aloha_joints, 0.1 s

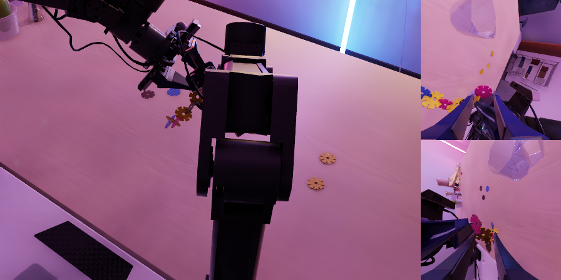R joints 33 87 61 -14 -23 53, 319 -12 159, 34 72 -60, -2 -64 -77, 31. L joints -31 91 69 -20 23 -75, 341 3 172, 35 -70 -62, 38 -50 78, 31. Camera -268 -476 707, 60 45 -66, 60 -80 0
[-0.549, 1.596, 1.206, -0.342, 0.396, -1.317, 0.36, 0.582, 1.514, 1.065, -0.243, -0.395, 0.926, 0.36]

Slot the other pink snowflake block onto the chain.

[-0.559, 1.597, 1.184, -0.367, 0.411, -1.313, 0.00, 0.571, 1.516, 1.088, -0.214, -0.391, 0.926, 0.00]
